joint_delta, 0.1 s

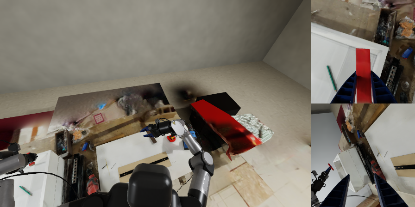R joints -76 -40 37 -71 68 -71 136, 456 72 347, 0 84 -54, -16 -54 -83, 44. L joints 74 81 77 -79 94 63 79, 199 761 343, 38 41 -83, 73 -68 0, 23. Camera -51 -37 1229, 69 3 -73, 8 -100 3

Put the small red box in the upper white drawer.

R500500500500500500500501 L440468416581512480580477
